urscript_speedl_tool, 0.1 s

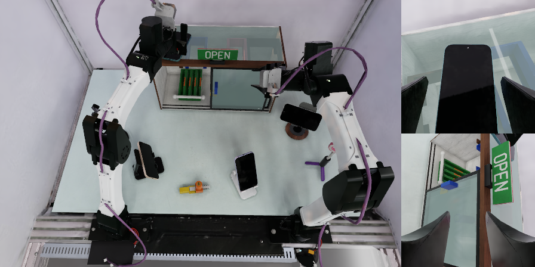R 153 607 553, -89 31 34, 0 -73 68, 41. L -105 632 768, 28 23 93, 96 -1 -29, 85. Camera 955, -2 86 51, 100 2 0

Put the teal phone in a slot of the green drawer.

speedl(in_tool([0.000, 0.000, 0.000, 0.00, 0.00, 0.00]), a=5) # right
rq_move(136) # right
speedl(in_tool([-0.004, -0.004, 0.004, 0.00, 0.00, 0.00]), a=5) # left
rq_move(0) # left
